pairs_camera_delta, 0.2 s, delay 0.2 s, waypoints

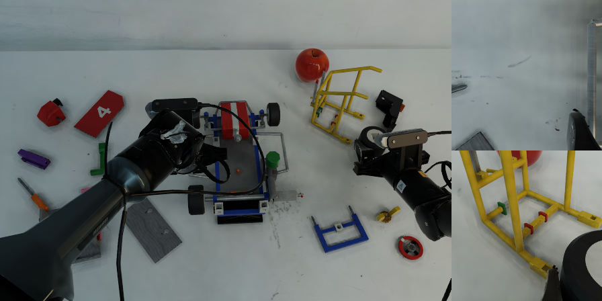R 306 -15 767, -17 -53 83, 98 -16 10, 58. L -72 21 687, -2 17 99, 100 -5 3, 22. Camera 684, 0 -53 -85

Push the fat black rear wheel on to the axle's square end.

R: position x=-28 y=+27 z=-39 rotation rx=-9.8 ry=+2.5 rz=-10.6 grip=-41 | L: position x=+0 y=-1 z=+0 rotation rx=+0.0 ry=-0.1 rz=-0.1 grip=+1
